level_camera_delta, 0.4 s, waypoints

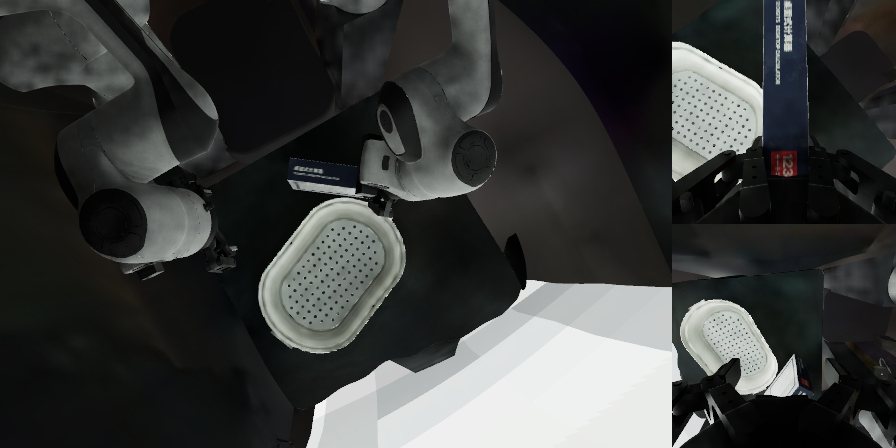R -179 945 51, 13 99 5, -42 0 91, 85. L 62 1087 131, -34 94 2, 13 2 99, 31. Camera 1252, 0 100 5, 100 0 0

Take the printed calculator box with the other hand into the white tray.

R600513492509507483500 L494443477502455500469
